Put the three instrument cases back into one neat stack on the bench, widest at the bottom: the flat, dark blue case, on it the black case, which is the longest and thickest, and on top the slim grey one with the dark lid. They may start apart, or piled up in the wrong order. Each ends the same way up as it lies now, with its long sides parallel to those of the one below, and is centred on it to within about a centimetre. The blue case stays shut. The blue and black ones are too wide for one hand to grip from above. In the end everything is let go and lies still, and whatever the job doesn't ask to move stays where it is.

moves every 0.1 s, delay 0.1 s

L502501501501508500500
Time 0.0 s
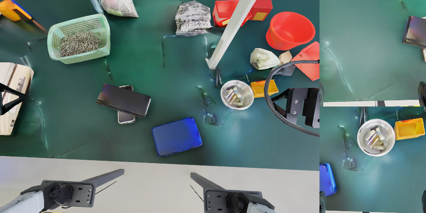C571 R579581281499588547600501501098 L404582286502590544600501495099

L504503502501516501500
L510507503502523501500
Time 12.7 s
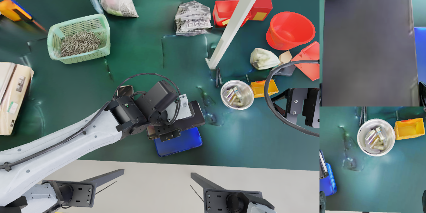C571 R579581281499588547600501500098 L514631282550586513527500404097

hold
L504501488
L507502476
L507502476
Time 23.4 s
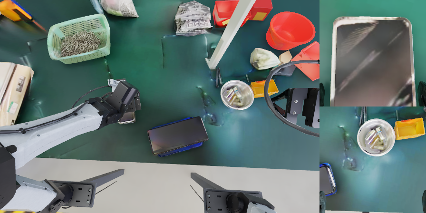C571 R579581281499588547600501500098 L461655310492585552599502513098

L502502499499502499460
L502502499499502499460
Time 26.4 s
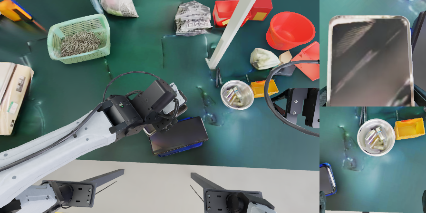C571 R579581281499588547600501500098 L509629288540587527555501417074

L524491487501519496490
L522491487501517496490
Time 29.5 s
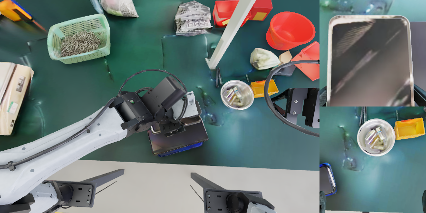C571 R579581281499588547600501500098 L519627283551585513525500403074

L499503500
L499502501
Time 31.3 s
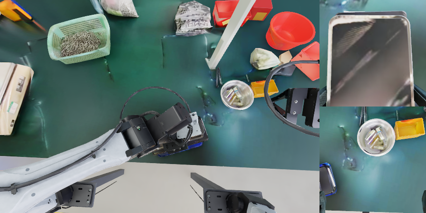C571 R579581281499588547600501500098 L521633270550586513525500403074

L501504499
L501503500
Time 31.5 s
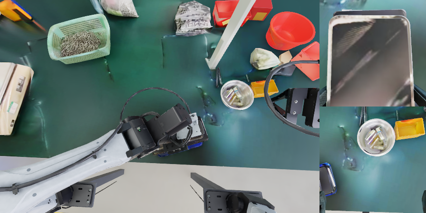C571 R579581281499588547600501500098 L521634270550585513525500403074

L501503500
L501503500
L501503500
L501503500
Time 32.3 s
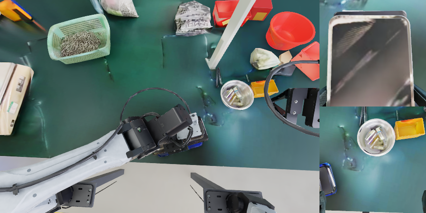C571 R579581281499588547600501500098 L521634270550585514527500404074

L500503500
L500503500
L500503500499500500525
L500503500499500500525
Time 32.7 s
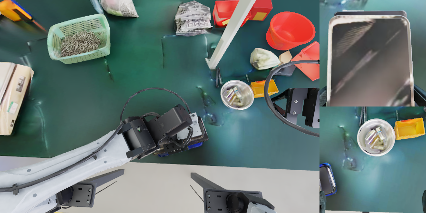C571 R579581281499588547600501500098 L521633270550585514527500404081

L499503500499500501517
L498504499
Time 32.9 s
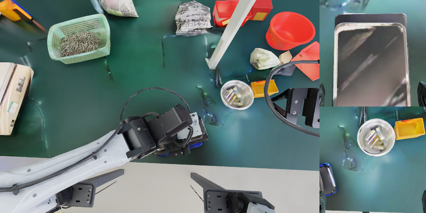C571 R579581281499588547600501500098 L522633270551585514527500404097

L498504499
L498504499
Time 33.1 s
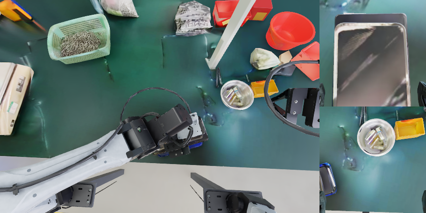C571 R579581281499588547600501500098 L522633270551585514527500404097

L498497499500500500500
L499491499500500498500
L500483500501500496500
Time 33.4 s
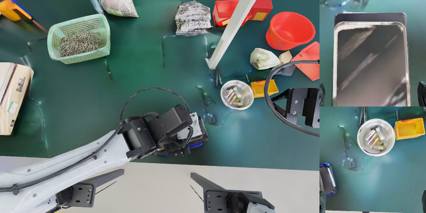C571 R579581281499588547600501500098 L521633270551585514527500404097

L500475500502500495500
L489467496502500495500
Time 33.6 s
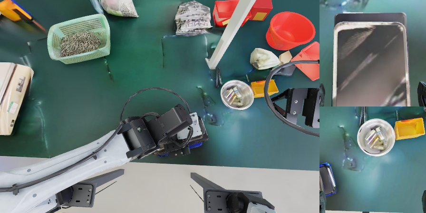C571 R579581281499588547600501500098 L521633270551585514527500404097

L479460493502500495500
L469462490502500496500
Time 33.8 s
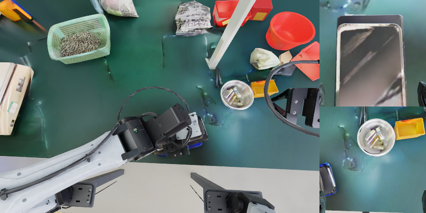C571 R579581281499588547600501500098 L519627269552584515527501404097

L464469488501500497500
L465479489
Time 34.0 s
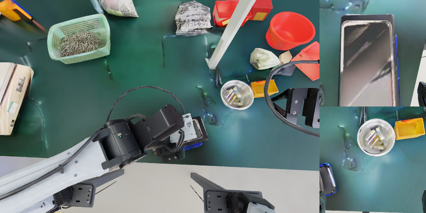C571 R579581281499588547600501500098 L514622266554583515526501404097

L463483490
L462483491
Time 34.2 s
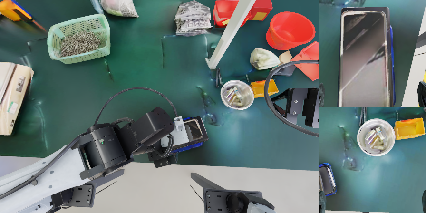C571 R579581281499588547600501500098 L508619263554583515527500404097

L463483491
L474486495
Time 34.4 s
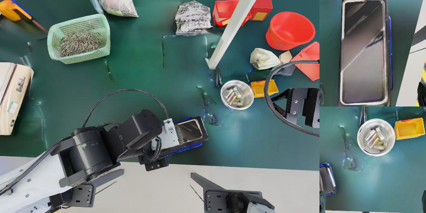C571 R579581281499588547600501500098 L502617261554583515527500404097

L477490495
L478494495
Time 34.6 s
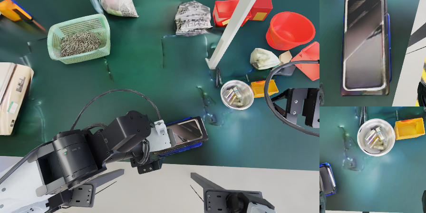C571 R579581281499588547600501500098 L499615260554582515527500404097

L478494495
L482492497
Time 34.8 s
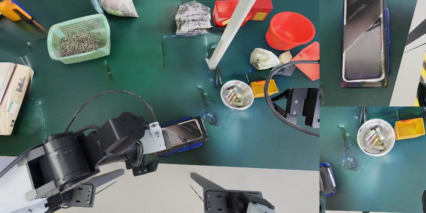C571 R579581281499588547600501500098 L496614259554583515527500404097

L484494498
L486496498
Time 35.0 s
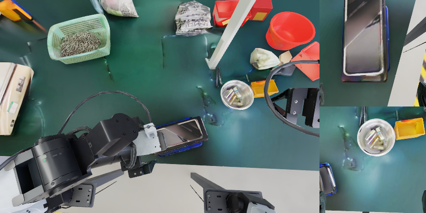C571 R579581281499588547600501500098 L494613259554582515527500404097

L487497498
L487496498
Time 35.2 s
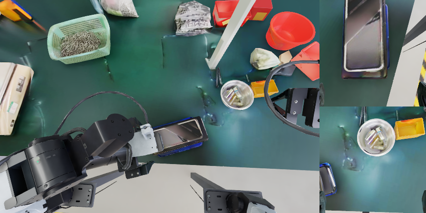C571 R579581281499588547600501500098 L493613258554583515527500404097

L487496499
L488496499
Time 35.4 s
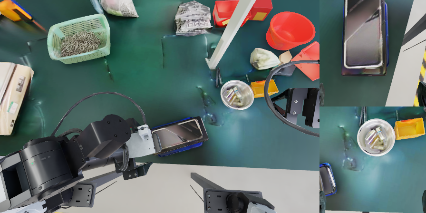C571 R579581281499588547600501500098 L491612258554583515527500404097

L491498500
L493499500
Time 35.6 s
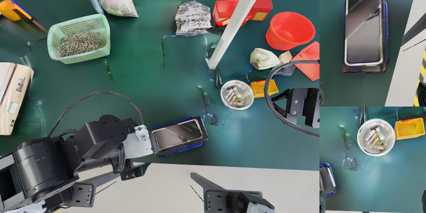C571 R579581281499588547600501500098 L490612257555582515527500404097

L494500501
L495500501
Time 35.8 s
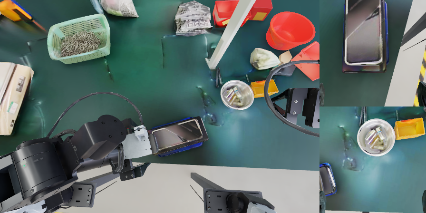C571 R579581281499588547600501500098 L490612257555582515527500404097

L495500501
L495500501
L496499500
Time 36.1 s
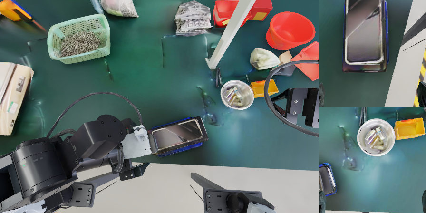C571 R579581281499588547600501500098 L489612257554582515527500404097

L498499500
hold
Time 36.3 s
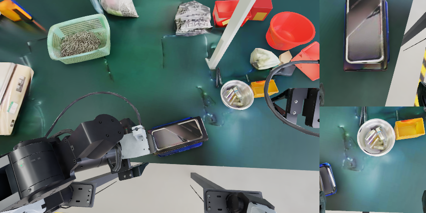C571 R579581281499588547600501500098 L489611257555582516526501404097

hold
hold
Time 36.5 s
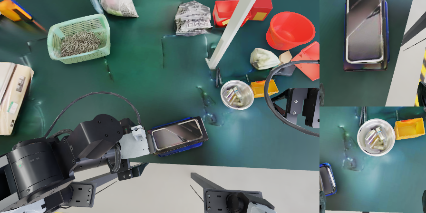C571 R579581281499588547600501500098 L489611257555582516526501404097

hold
hold
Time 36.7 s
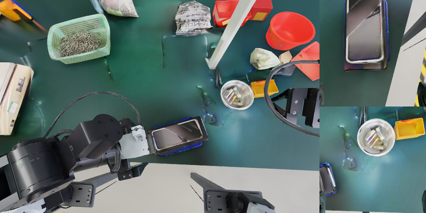C571 R579581281499588547600501500098 L489611257555582515526501404097

hold
hold
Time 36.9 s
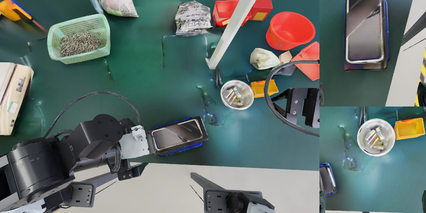C571 R579581281499588547600501500098 L489611257555582515526501404097

hold
hold
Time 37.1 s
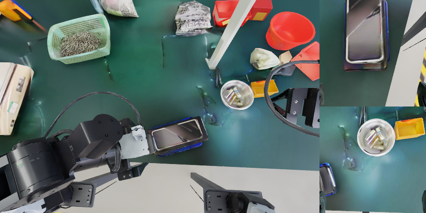C571 R579581281499588547600501500098 L489611257555582515526501404097

hold
hold
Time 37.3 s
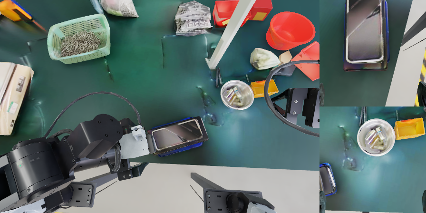C571 R579581281499588547600501500098 L489611257555582515526501404097

hold
hold
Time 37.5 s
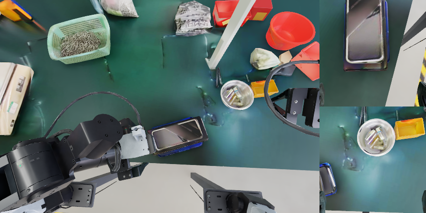C571 R579581281499588547600501500098 L489611257555582515526501404097

done
